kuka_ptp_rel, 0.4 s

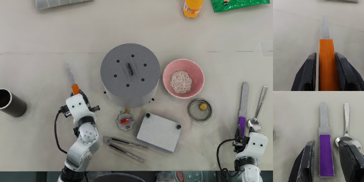R joints 16 -54 -1 -2 61 -3 -1, 271 -334 42, 92 -9 -38, -9 -100 0, 30. L joints -10 13 -9 -25 -30 33 56, 326 194 62, 82 44 -36, 48 -87 4, 20. Camera 93 -16 923, 29 3 -96, 10 -99 0

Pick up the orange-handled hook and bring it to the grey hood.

R: GRIP(29.6)
L: PTP_REL {A1 0.61, A2 15.08, A3 12.09, A4 -8.07, A5 -16.14, A6 11.72, A7 -14.55}
L: GRIP(0.0)
